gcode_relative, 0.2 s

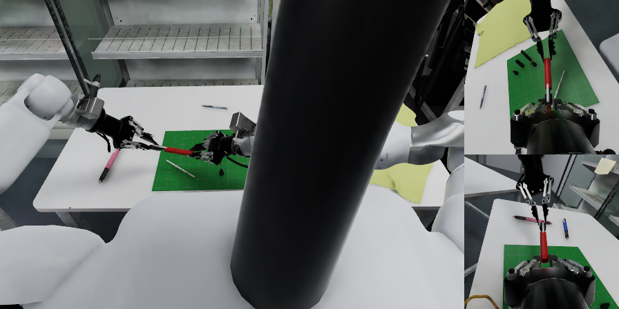R 501 153 83, 33 81 -49, 94 -21 28, 15. L 521 253 94, 23 -61 -76, -87 22 -44, 15. Camera -102 29 688, 70 1 -71, -2 -100 -3

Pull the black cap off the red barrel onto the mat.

T1 G91 G1 X-0.9 Y0.8 Z0.2 A0.0 B0.0 C0.0 S0.0
T2 G91 G1 X2.6 Y13.1 Z1.4 A0.1 B0.0 C0.1 S0.0
